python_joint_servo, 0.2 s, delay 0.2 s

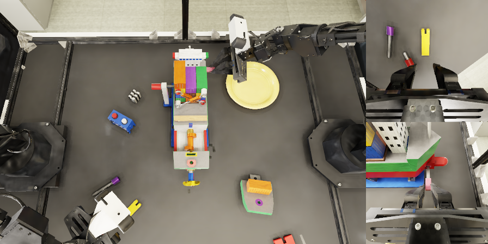R joints -49 16 31 -100 -35 64, 260 -87 77, 0 77 -64, 100 0 0, 13. L joints -43 6 31 12 54 -95, -195 200 63, 13 -12 -98, -70 -71 0, 38. Camera -119 9 684, 32 0 -95, -1 -100 -1
right.servo_j([-0.847, 0.273, 0.546, -1.742, -0.605, 1.120])
right.gripper.move(0.013)
left.servo_j([-0.747, 0.101, 0.544, 0.215, 0.940, -1.655])
left.gripper.move(0.038)

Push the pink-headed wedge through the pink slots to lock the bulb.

right.servo_j([-0.838, 0.288, 0.531, -1.725, -0.608, 1.121])
right.gripper.move(0.000)
